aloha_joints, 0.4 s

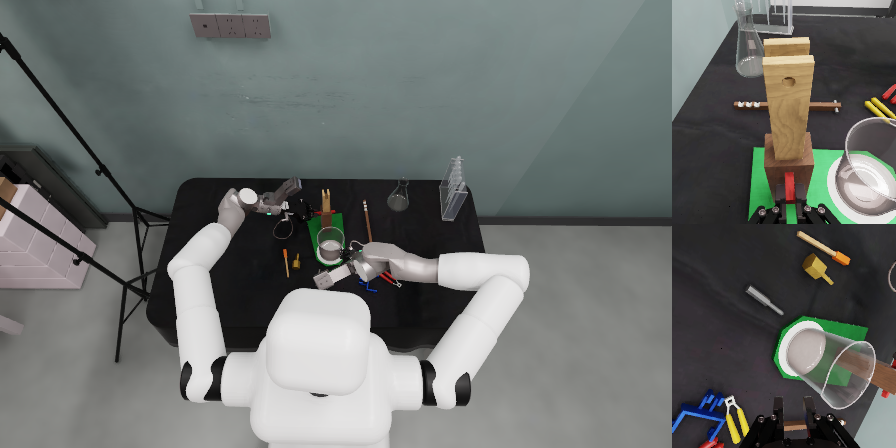R joints 92 41 -111 -118 10 43 35, 415 -50 127, 43 26 -86, 75 43 50, 19. L joints -78 22 114 -36 -78 -12 -57, 603 54 115, 16 -86 -49, -98 -18 0, 8. Camera -128 -15 1243, 52 0 -85, 2 -100 2
[-1.361, 0.387, 1.992, -0.633, -1.359, -0.205, -1.003, 0.11, 1.608, 0.709, -1.943, -2.056, 0.170, 0.745, 0.606, 0.27]

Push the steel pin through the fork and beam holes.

[-1.361, 0.387, 1.992, -0.633, -1.359, -0.205, -1.003, 0.27, 1.608, 0.709, -1.943, -2.056, 0.170, 0.745, 0.606, 0.27]
